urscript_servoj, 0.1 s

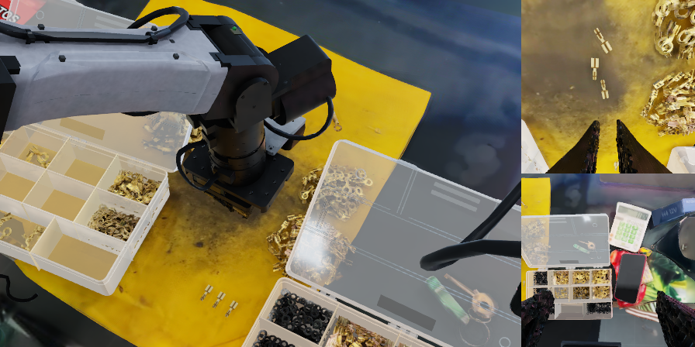R joints -14 78 99 -83 -7 -13, 281 -276 306, 47 1 -88, 1 -100 0, 94. L joints -26 116 85 -58 0 -26, 344 66 39, 2 0 -100, 0 -100 0, 18. Camera 18 -161 739, 45 28 -85, 52 -86 -1
servoj([-0.2412, 1.3571, 1.7245, -1.4540, -0.1166, -0.2286]) # right
rq_move(0) # right
servoj([-0.4525, 2.0250, 1.4868, -1.0128, -0.0037, -0.4607]) # left
rq_move(206) # left

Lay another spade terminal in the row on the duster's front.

servoj([-0.4028, 2.1337, 1.6760, -1.1174, -0.0086, -0.3673]) # left
rq_move(205) # left
